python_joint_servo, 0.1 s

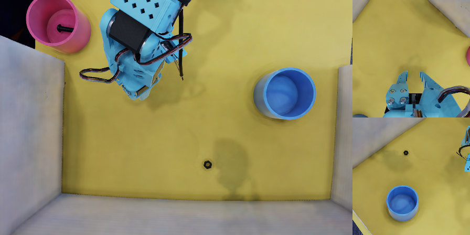R joints 29 -1 17 55 72, 210 -105 65, 23 -14 -96, -74 -67 -8, 21. Camera 233 -41 446, 4 -1 -100, -5 100 -1
arm.servo_j([0.499, -0.012, 0.294, 0.962, 1.255])
arm.gripper.move(0.021)

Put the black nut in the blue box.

arm.servo_j([0.364, 0.046, 0.259, 0.914, 1.295])
